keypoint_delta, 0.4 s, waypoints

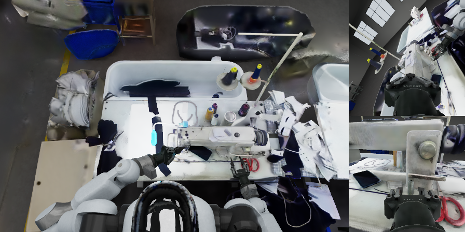R 334 1391 323, -16 34 93, 98 0 18, 47. L 31 1113 310, 79 41 46, 5 70 -71, 0. Camera 1416, -1 92 39, 100 1 0

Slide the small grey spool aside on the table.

R500501504513501503487501498 L500500500500500500500500500
